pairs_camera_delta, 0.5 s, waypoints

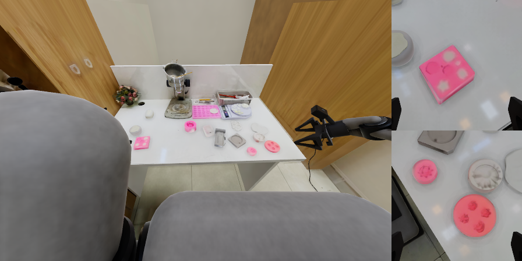R 446 23 513, -58 25 78, 54 -60 59, 89. L -323 35 515, 36 -4 93, 88 34 -32, 89. Base. Camera 534, 0 -70 -72

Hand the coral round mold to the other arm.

R: position x=+1 y=-1 z=+0 rotation rx=-0.3 ry=+0.5 rz=+0.1 | L: position x=-1 y=+0 z=+0 rotation rx=-0.7 ry=+0.1 rz=+0.1 | base forward=+19 left=+2 turn_left=+0.0
